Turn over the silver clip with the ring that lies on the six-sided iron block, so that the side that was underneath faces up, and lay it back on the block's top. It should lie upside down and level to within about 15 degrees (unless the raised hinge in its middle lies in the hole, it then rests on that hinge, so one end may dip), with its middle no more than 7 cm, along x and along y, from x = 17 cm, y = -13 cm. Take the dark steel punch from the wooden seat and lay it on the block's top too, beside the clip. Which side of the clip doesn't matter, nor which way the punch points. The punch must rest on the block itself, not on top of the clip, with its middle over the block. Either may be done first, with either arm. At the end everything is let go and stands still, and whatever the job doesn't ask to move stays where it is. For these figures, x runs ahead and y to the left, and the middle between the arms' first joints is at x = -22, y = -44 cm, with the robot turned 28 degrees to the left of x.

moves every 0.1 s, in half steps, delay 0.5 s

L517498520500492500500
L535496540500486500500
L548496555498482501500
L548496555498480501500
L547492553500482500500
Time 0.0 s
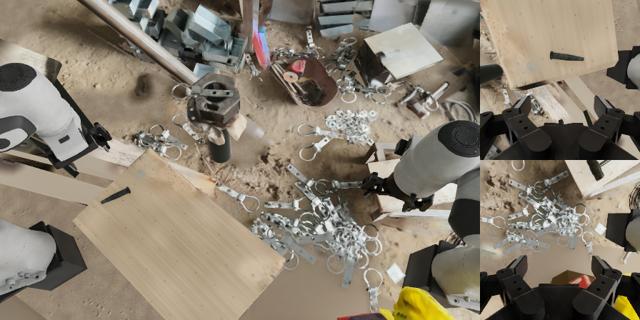C565 R586706315500600502592501461085e695623267 L400706346501600500417501444085e303622280

L527494531500490500500
L530498531498488501500
L536496542500482500500
L550494559500482500500
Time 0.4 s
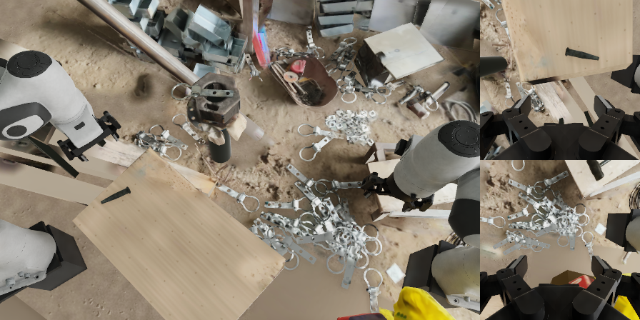C565 R586706315500600502592501461085e695623267 L408705355501600500425501433085e311619284

L534498535499490503500
L530498531499488503500
L535494540500482500500
L549496560500480500500
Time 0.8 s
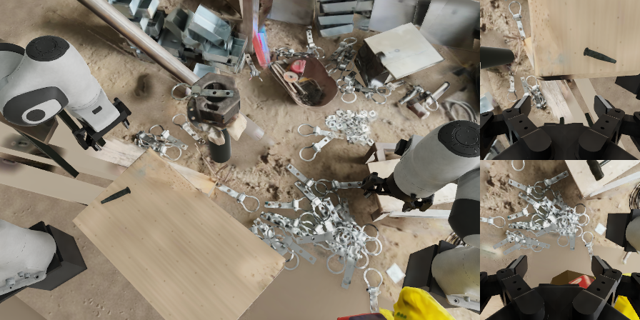C565 R586706315500600502592501461085e695623267 L414704364502600501433501425085e320616291

L534502538498488501500
L531500533498490501500
L535494540500484500500
L549498557500480500500
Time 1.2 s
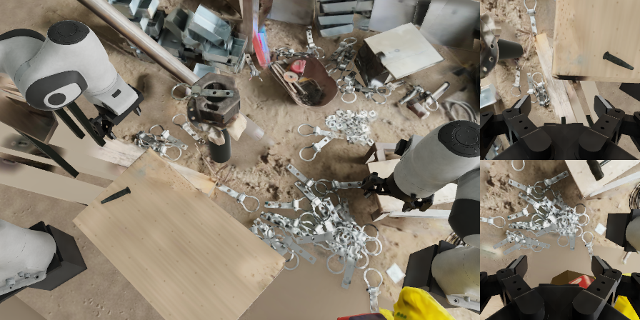C565 R586706315500600502592501461085e695623267 L422703372501600501442501419085e330615297

L533504536499488503500
L528502532498488501500
L534496543500484500500
L549500560498482501500
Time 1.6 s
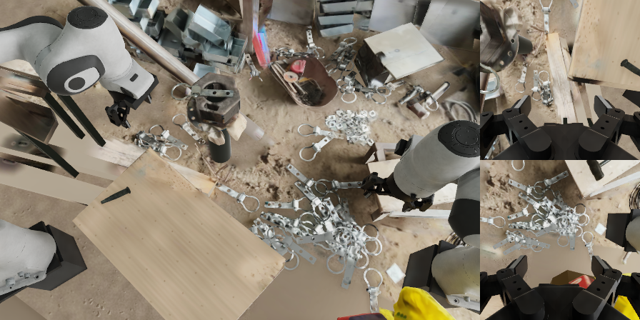C565 R586706315500600502592501461085e695623267 L429702381501600501451501413085e338615304

L534506538497488502500
L531502533498488501500
L534496538500482500500
L549504557500480500500
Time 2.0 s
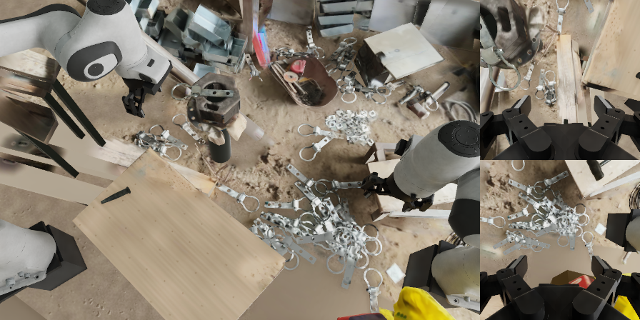C565 R586706315500600502592501461085e695623267 L437702390501600501462501408085e347617312

L534508538499490503500
L527502531498490501500
L525494532500486500500
L532502539500488500500
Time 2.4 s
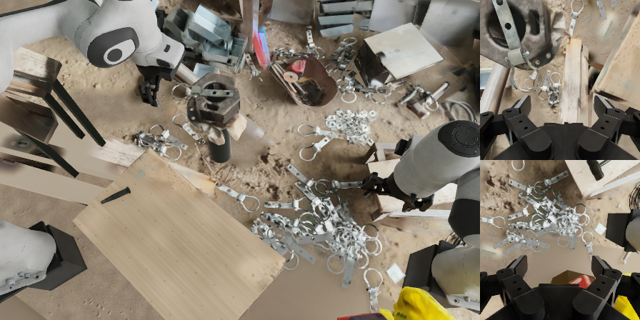C565 R586706315500600502592501461085e695623267 L444703399501600500473501404085e355621319

L530510531498490501500
L522502522498492501500
L515496517498494501500
L511500515498494501500
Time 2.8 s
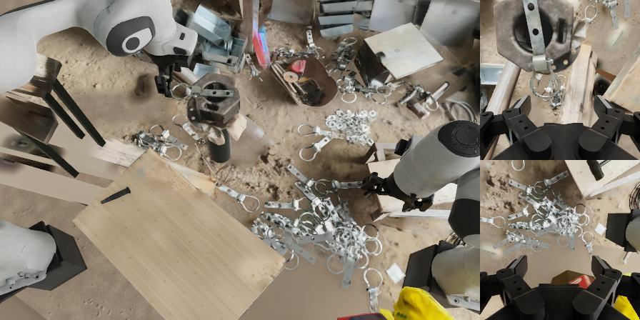C565 R586706315500600502592501461085e695623267 L451703407501600501482501402085e362626326

L513504514
L511502512500496500500
L510500510
L509502511500496500500
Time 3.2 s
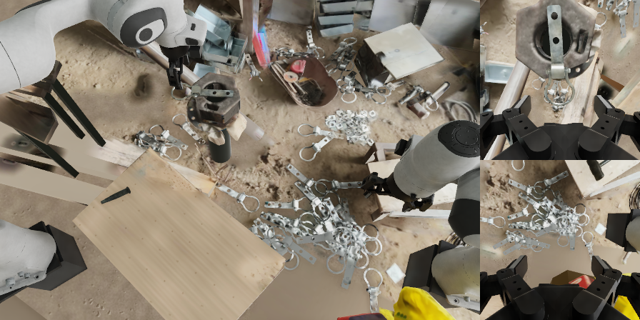C565 R586706315500600502592501461085e695623267 L456704412500600500488500401085e368630330

L509502511
L506502506
hold
hold
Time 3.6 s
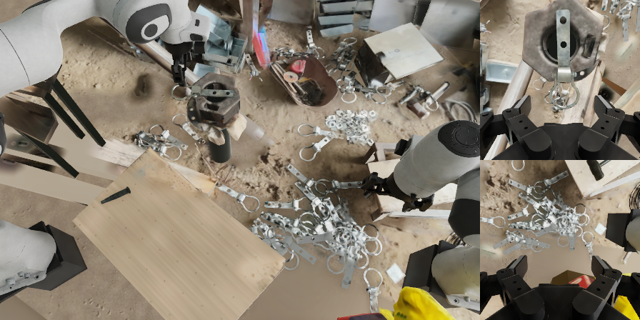C565 R586706315500600502592501461085e695623267 L458705414500600500491500400085e370632333

hold
L508522493498498501494
L516542488500498500494
L520556486500500500490
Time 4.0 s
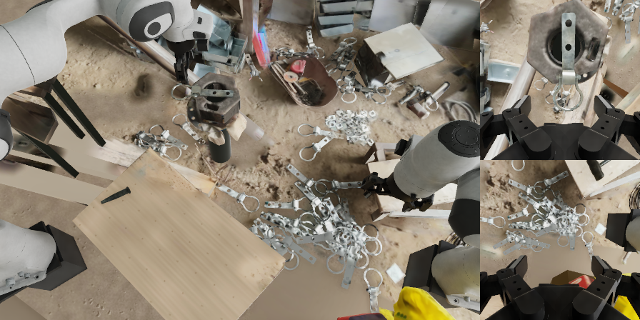C565 R586706315500600502592501461085e695623267 L459705416500600500492500400085e371634334

L515548489500500500494
L506534494
L507526496
L507522496
L506520499
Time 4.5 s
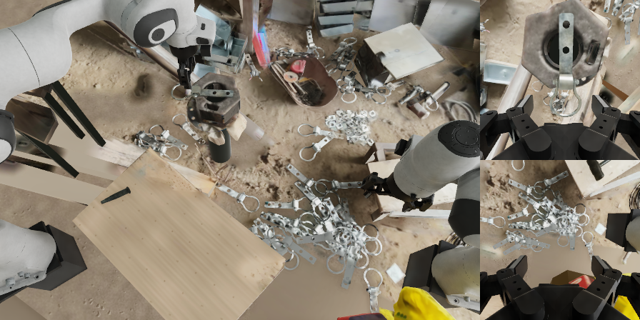C565 R586706315500600502592501461085e695623267 L461712413500600500493500400077e372635334

L503516501
L500516500
L500516500
L500516500
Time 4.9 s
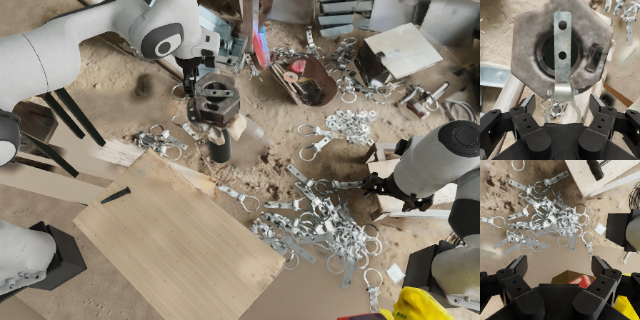C565 R586706315500600502592501461085e695623267 L462718412499600499493499400073e374636334

L503516501
L503510501
L502504499
L500502500
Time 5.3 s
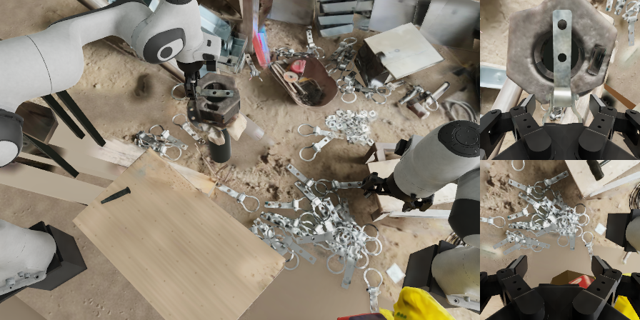C565 R586706315500600502592501461085e695623267 L463721412499600499493499400073e374636334

hold
hold
R482492513497506506500 L500500500502500499460
R463486524495512512500 L500500500502500499460
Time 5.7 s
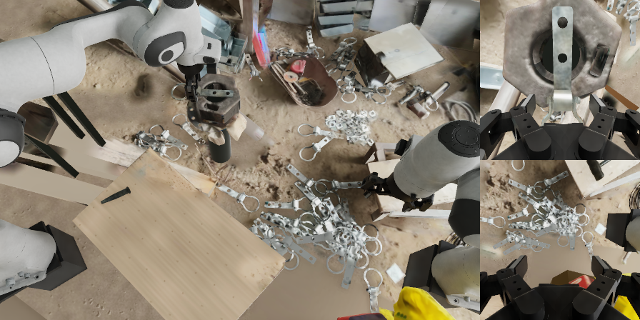C565 R586706315500600502592501461085e695623267 L463723412499600500493499400073e375637334

R449480536492516514500 L499500498500500500460
R445482537490518515500 L500500500500500500460
R449482532492516514500 L500500500500500500460
R451482531492516514500 L501500502500500500460
R446480531493518516500 L501500502500500500460
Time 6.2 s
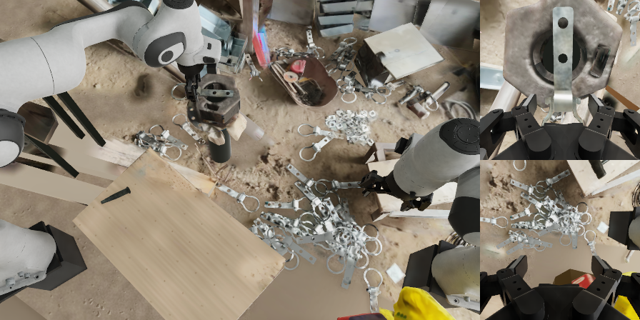C565 R582704318495600500590505457085e693622268 L463723412500600500493500400061e374637334

R448480535493516516500 L501500502500500500460
R450482534492516514495 L502480499500500496490
R446480534490518515495 L502462499498502492490
R448480535493516516500 L499452498498502489490
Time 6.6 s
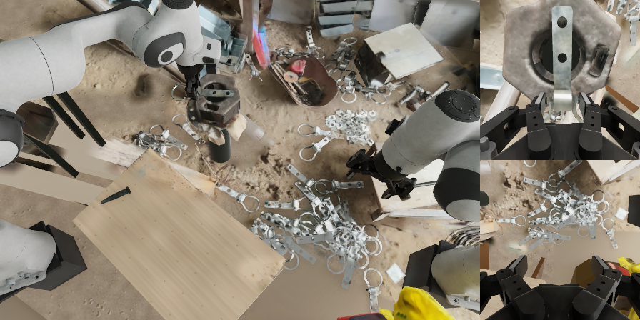C565 R571700325484599496583511445085e686619271 L463723412500600500493500400045e374636334

R450482534493516516500 L501462497495502484490
R447480536491518517500 L509474492496504477490
R448482535490516515500 L510480494496504477490
R449484536492516514500 L508482493496504477490
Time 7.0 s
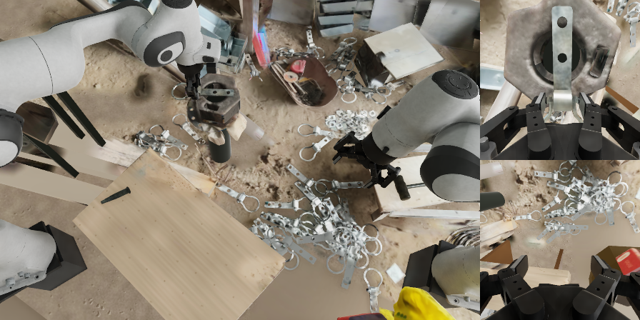C565 R560696332471596493573517434080e680617275 L463720412502600500493500400045e373635334

R448482537491518517500 L511482491495506475490
R454484536493516516500 L510488494495504475490
R453486539493516516495 L508488493496504477490
R450484541491518517495 L512484493497504474490
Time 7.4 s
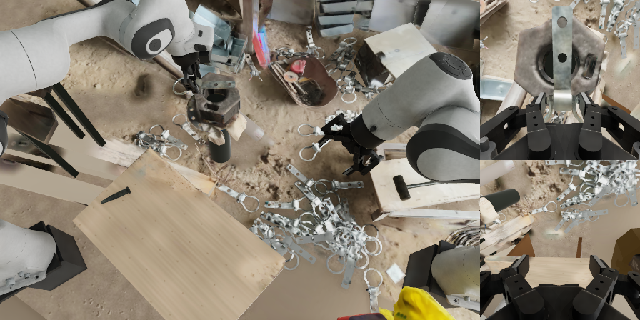C565 R550691340460591492561521424080e674616279 L465713412516599497491499400045e368632333

R453484539493516516500 L509486492496504477490
R455486542492516514500 L508486493496504477490
R452484544491518517500 L512484493496504472490
R455486542493516516500 L512486493495504475490
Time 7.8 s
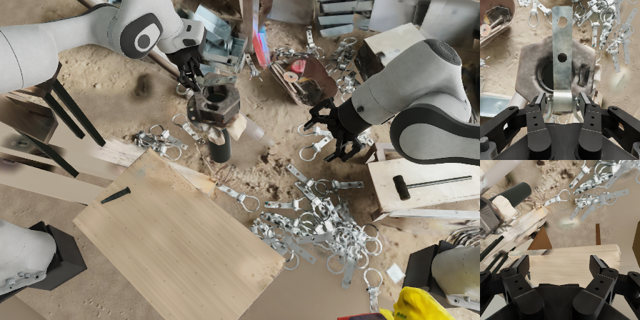C565 R539687349447584494546523414076e666615284 L467710411534594492487497401045e364629331

R456490544493516516500 L508486493496504477490
R454486545491518517500 L511482496497504474490
R457486546493516516500 L510484494498502476490
R457490546493516516495 L508488493496502477490
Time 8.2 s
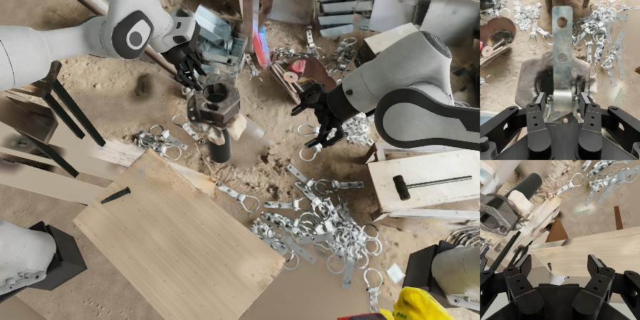C565 R531684357438578496533522408075e660615287 L470708410548587489484496401045e361627331

R456488548492518518495 L512482493497504474490
R460488546495514515500 L510482494496504477490
R459490549495514515500 L508486493496504477490
R458488552492518518500 L512482493497504474490
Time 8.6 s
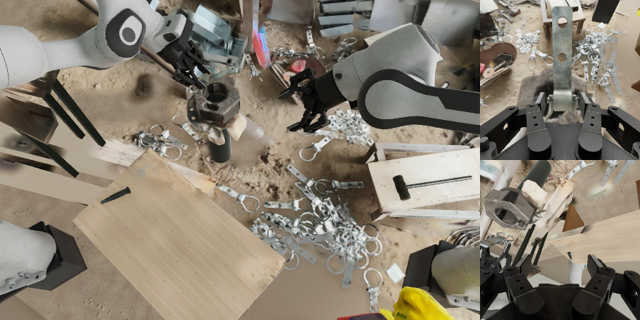C565 R522681367429571501519520404075e652616291 L472705409562577485481496402045e359626331

R462490550493518516500 L509484495495504475490
R461492548493516516500 L507486496496504477490
R457486553492518518500 L512482497497504474490
R462490550493516516500 L511486496496502477490
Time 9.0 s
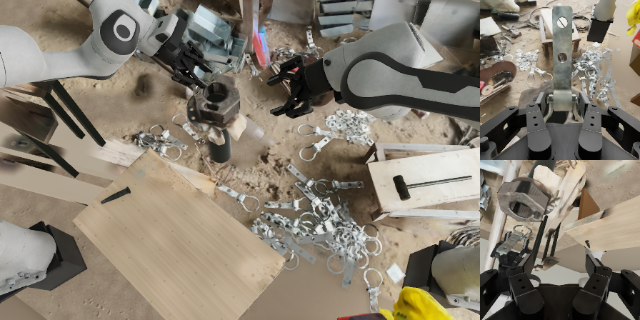C565 R513678378421561508502516401070e643618294 L475702408575563480477497403045e357626332

R465494543495514512500 L509488495496502481490
R471488533495512512500 L508488498497502483490
R474490531497510511500 L506488499498502485490
R479498528498508508500 L504492500499502487490
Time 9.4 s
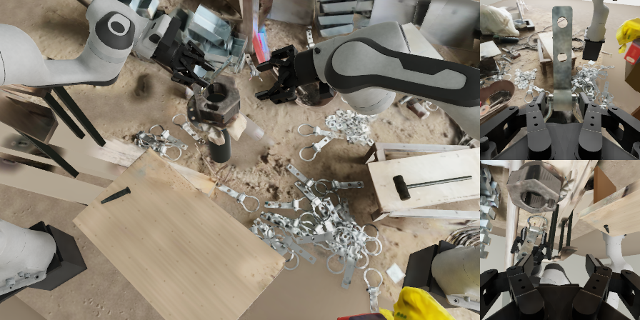C565 R506675387416552514489510401070e636620298 L476699407583551477474498403045e356627333

R483498522497508506500 L503492498498502489490
R486496515497506506495 L503492498498500492490
R489498513498504504495 L502496499
R490498515499504503500 L502496499501500495490
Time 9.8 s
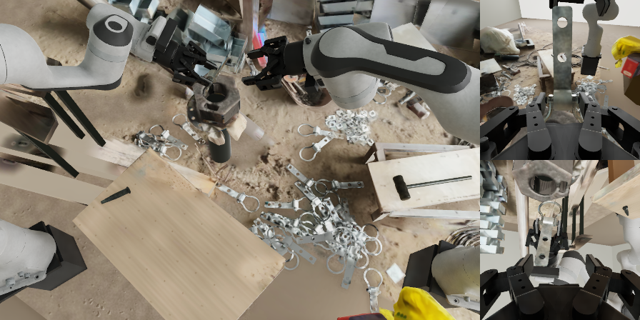C565 R500674395414546520480505402070e629624301 L478698406588540474473498404045e356627335

R489498513498504504500 L502494499501502495490
R488498511499506505500 L502494499499500494490
R491500512498504504500 L503496501
R493502508 L503496501
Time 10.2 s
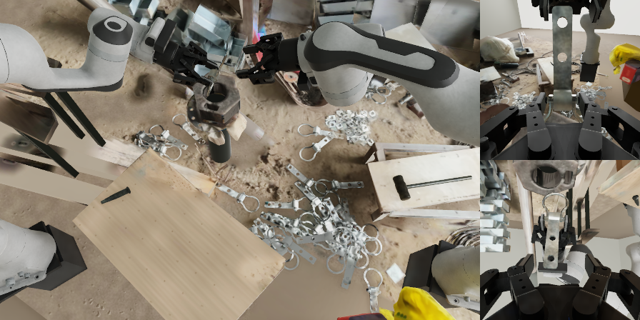C565 R497673398413543523475502403064e625626302 L479697406590535473472498404045e356628336

R497500502
hold
hold
hold
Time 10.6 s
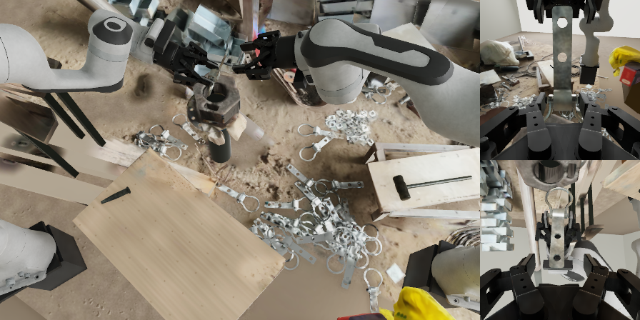C565 R495673401412541525472500404064e624627303 L479696406591532473472499404045e356628336

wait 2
R485510506500500500490
R474518511500500500490
R470520513498500501493
R477512511498500501494
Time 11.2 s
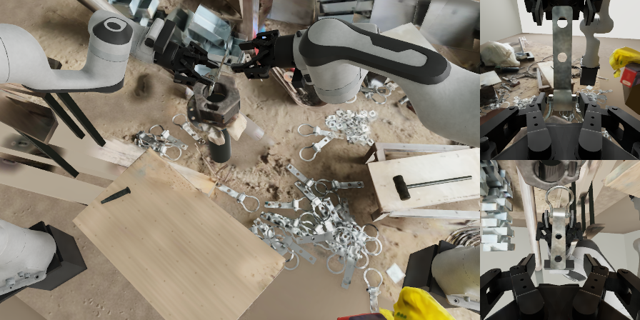C565 R495673401412541525472500404064e623628304 L479696406591532473472499404045e356628336

R483504507499500503494
R485506506501500502494
R485510506
R485506506
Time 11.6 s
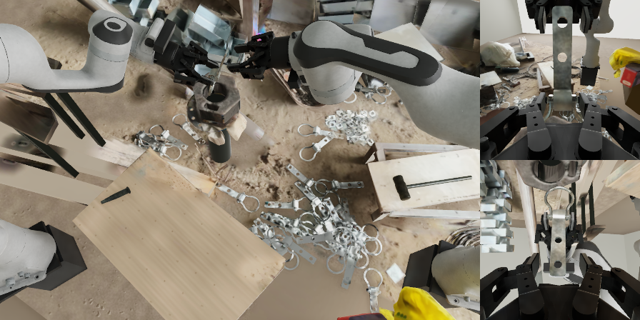C565 R491676402412541525472499404054e620630305 L479696406591532473472499404045e356628336

R485502506
R485506506
R490504506
R495500503
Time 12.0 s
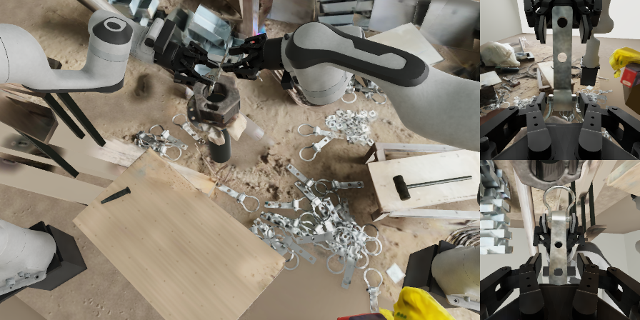C565 R488678403412541525472499404048e617632307 L479696406591532473472499404045e356628336

hold
R500500500500500500460
R500500500500500500460
R500500500500500500460
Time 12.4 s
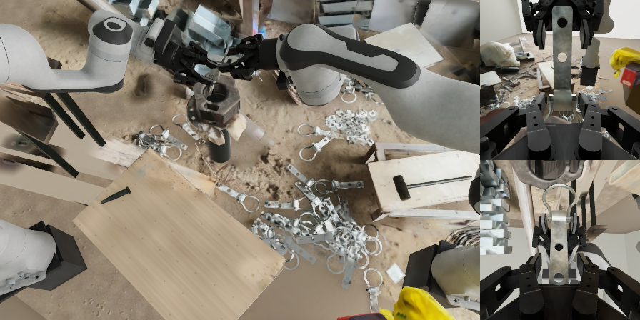C565 R486679404412541525472499404048e615634308 L479696406591532473472499404045e356628336

R500500500500500500464
R500500500500500500474
R500500500500500500477
R500500500500500500477
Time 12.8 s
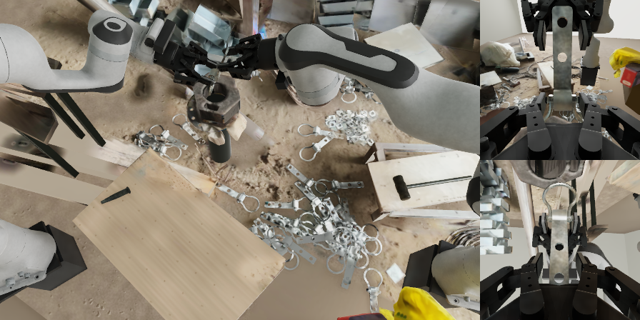C565 R486678404412541525472499404035e615634308 L479696406591532473472499404045e356628336

R500500500500500500477
L500500500499502498533
L498500501499502498533
L498500501500500500533
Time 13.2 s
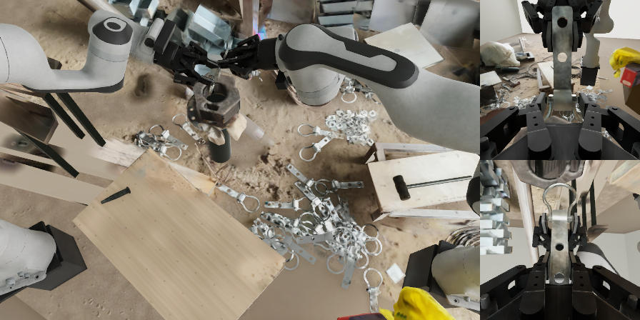C565 R486678404412541525472499404023e615634308 L479696406591532473472499404045e356628336

L499502503500500500526
L501502497500500500518
L499502498500500500510
L493500504
L489496504
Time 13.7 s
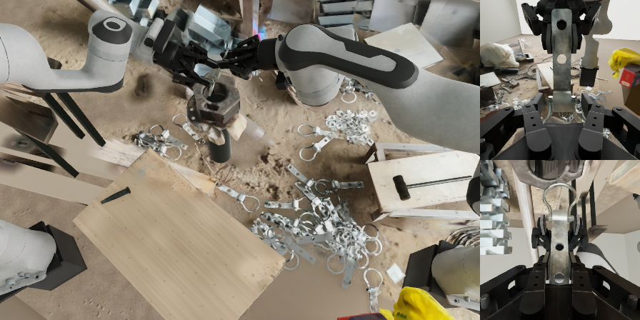C565 R486679404412541525472499404023e615634308 L479695406591531473472500404060e356628336

R500500500516492495490 L466488508
R500500500532486491490 L447482512
R500500500552476486490 L432486495501496509500
R500500500570468480490 L434496474498492517500
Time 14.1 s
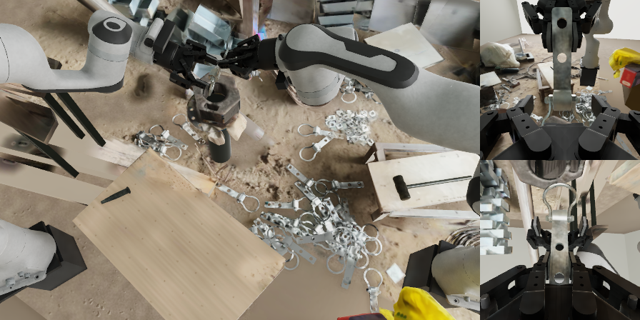C565 R486678404412541525472499404023e615634308 L479696406591532473472499404078e355628336

R501500502546478487490 L459500466499494514500
R501500502548478486490 L467506464498492517500
R500500500573466478490 L464518458496488525500
R500498500556474486490 L468512456499490522500
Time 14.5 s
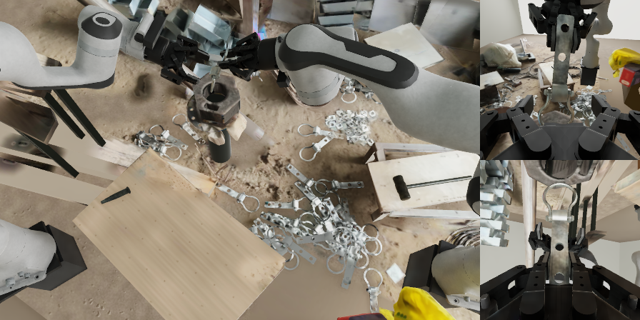C565 R486678404412541525484524404023e615634308 L469693409591533474473499404078e352625333

R500500500555476487490 L466502453499490519500
R502500499572466481490 L460516456498488524500
R502500499554474485490 L465516460499490522500
R503498501554474485490 L468506454498488520505
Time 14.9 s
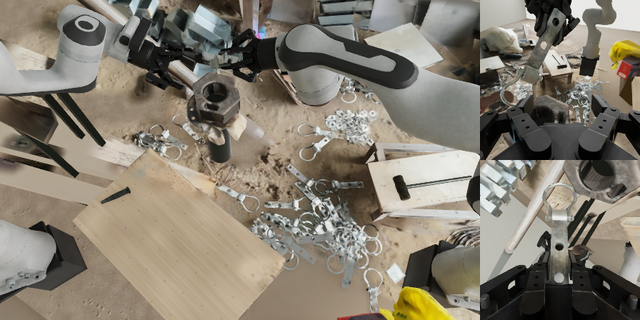C565 R486678404412541525511566426023e615634308 L461695401586546479480494402078e347620322

R502500499574466480490 L462514455498486524505
R499500498555474487490 L465514460499490522500
R500500500554476485490 L469506455499490519500
R503500501573468478490 L460514456498488524500
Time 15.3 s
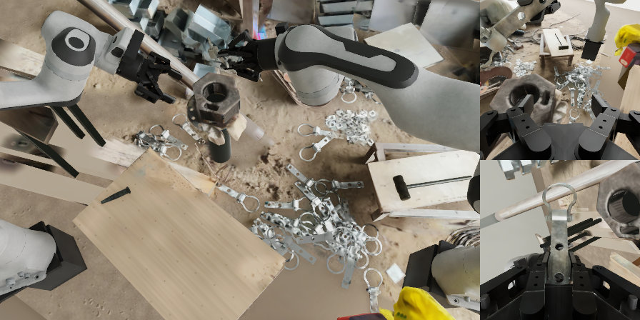C565 R486678404412541525531588464023e615634309 L454696391580558485489491401078e342616310

R500500500556476486490 L464514458499490522500
R502502499555474487490 L467504455499488522500
R503502501573466478490 L460512456498486524500
R502500499555474484490 L465514460499490522500
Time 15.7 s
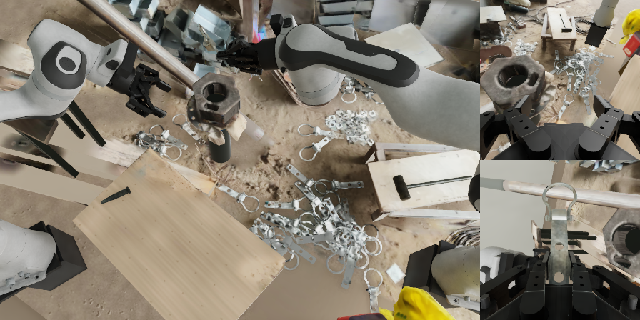C565 R486678404412541525546587517023e616634309 L447698383572569490498488401083e338615298

R499498498552476486490 L467508459499490519500
R500500500566470482490 L459514457498488524500
R503500501550476487490 L464512458499490522500
R503500501536484491490 L465512456499490519500
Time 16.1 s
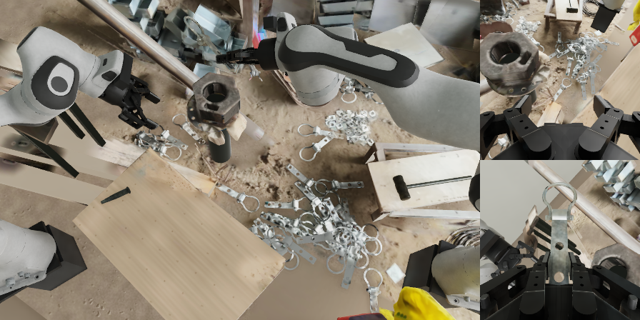C565 R486678405412541525546558567023e616634309 L440702373559581495509487401083e334615288

R502500499536484491490 L460520456497488523500
R501500497527486491490 L463520461499488522500
R508522498508496491490 L467514459500488521500
R518540499497502488490 L460524456499488522500
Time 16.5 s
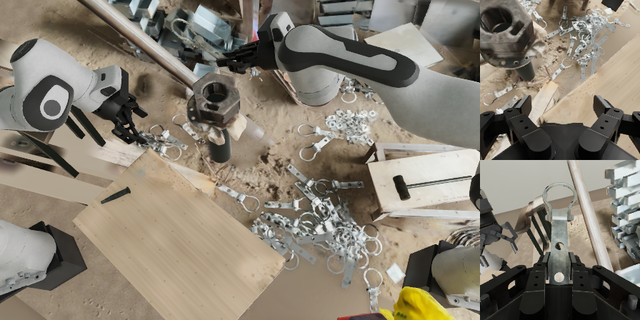C565 R486678404412541525536521591023e616634309 L433704364547588498518488402083e331618278

R524562498494504482490 L459530454499490522500
R526564497493504481490 L468524461499490519500
R523554496494504482490 L474520471499492514500
R524554498495504484490 L476522475498494513500
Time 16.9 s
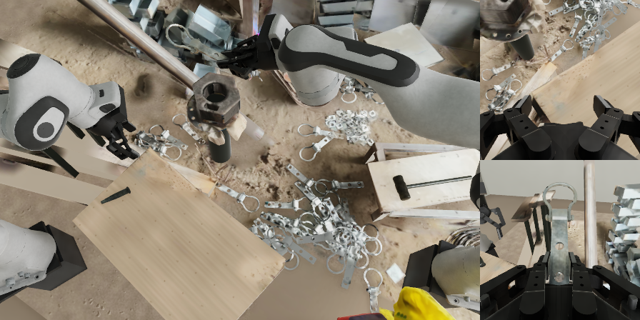C565 R486679404413542525528501596023e616634309 L426707355534594500528490405083e328621268

R524558498494506482490 L474526471498492513500
R525562499493506481490 L475526468501494513500
R521554500496504481490 L478522471503494512500
R518542499496504486490 L478520474500494512500
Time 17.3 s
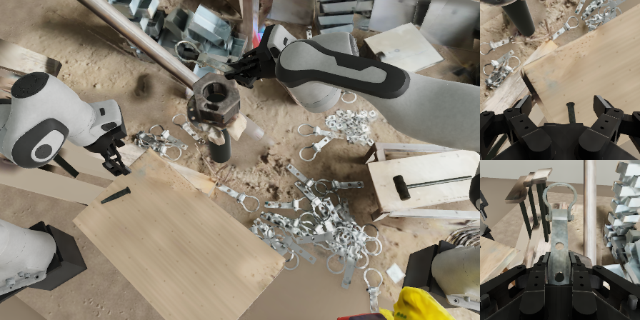C565 R491692404420554525531501595023e616634309 L419713347520598500536493407083e327624261

R518538499496504489490 L481518479499494510500
R513532499497502490490 L485514483500496507500
R506520499499502494490 L489510488
R507514500498502497490 L490508490500498504500
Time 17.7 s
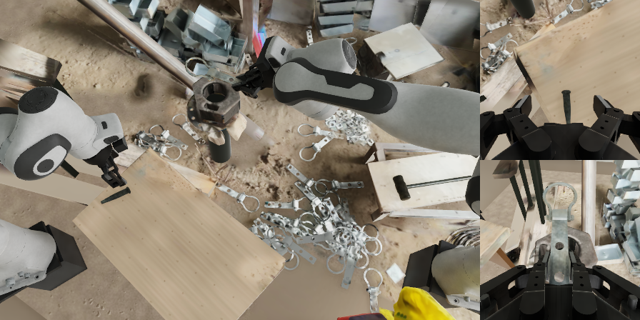C565 R496704403428564525534501594023e614635308 L414718341511599501541496409083e326626257

R506512499498502497490 L490508490500496504500
R507514500 L491508489500496504500
R504512500500500496490 L491508489500498504500
R504512500 L491508489500498504500
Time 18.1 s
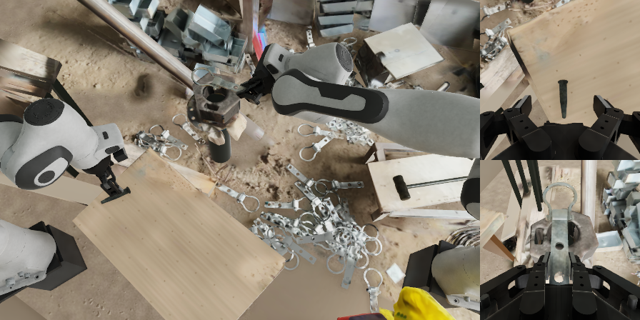C565 R498711403433570525535500594023e613636308 L411722337505600500543498410083e325627255

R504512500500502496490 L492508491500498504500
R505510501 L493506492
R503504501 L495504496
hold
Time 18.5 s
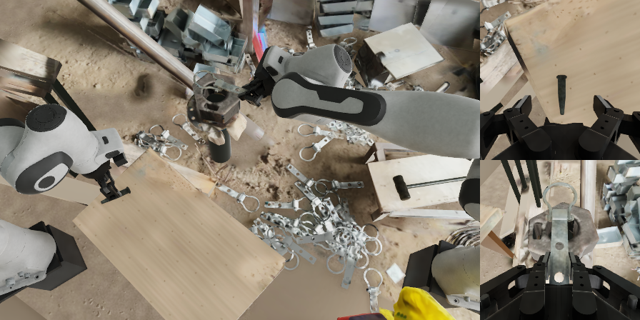C565 R499714403434571525536500593023e613636308 L409723335502600500545499411083e325628254

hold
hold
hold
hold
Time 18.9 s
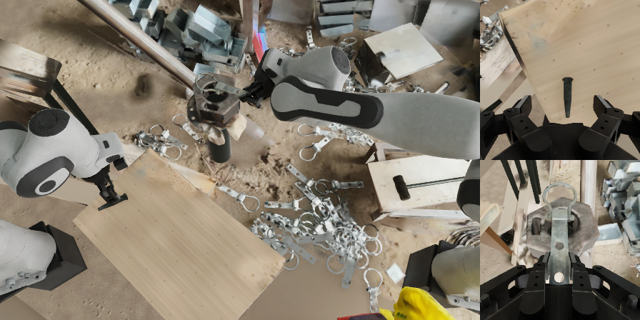C565 R500715403436573525536500593023e612636307 L408725334500600500545500411083e325629254

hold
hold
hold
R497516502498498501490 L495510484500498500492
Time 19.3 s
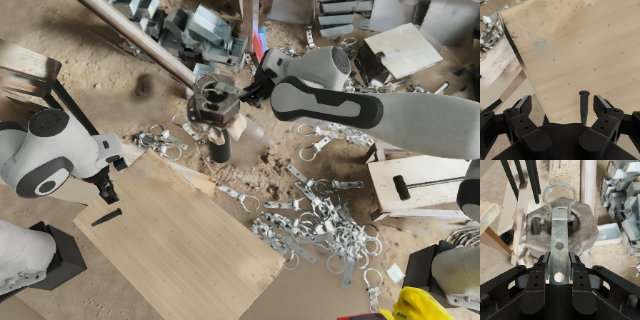C565 R500715403436573525536500593023e612636308 L408725334500600500545500411083e324629253

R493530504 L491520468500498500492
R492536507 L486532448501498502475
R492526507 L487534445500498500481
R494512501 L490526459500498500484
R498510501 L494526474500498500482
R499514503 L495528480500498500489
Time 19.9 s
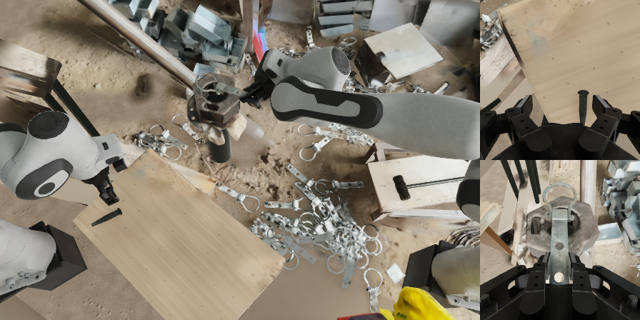C565 R500718403436573524536501593023e612637308 L407727330500600500546500411075e322630252

R499514503 L497530479500500500491
R497512502 L497524483
R497506502 L500516488e502506492
R497504502 L500514496e511504491
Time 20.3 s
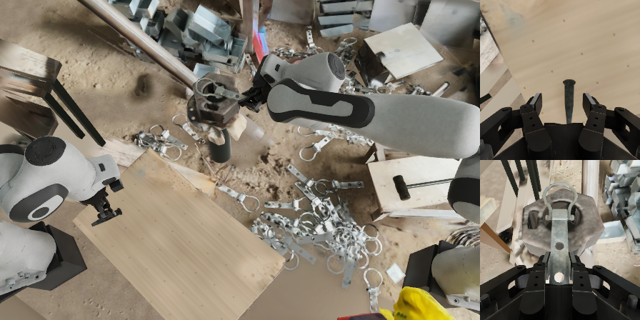C565 R499722403436573524536501593023e610639310 L404733322500600500548500412053e316633249

L501516502
L502514503
L502516499
L502516499
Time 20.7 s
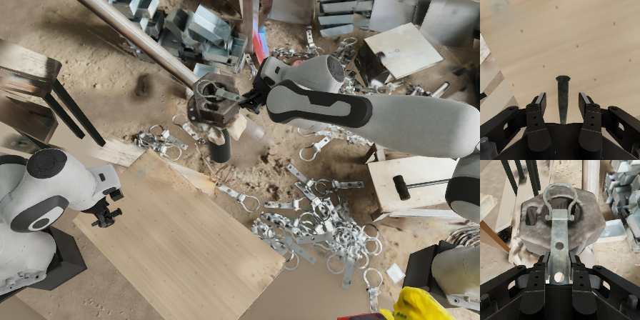C565 R499725404436573524536500593023e610640310 L404738318500600500548500412045e315634249

L501514502
L503508501
Le508504493
Le505506493
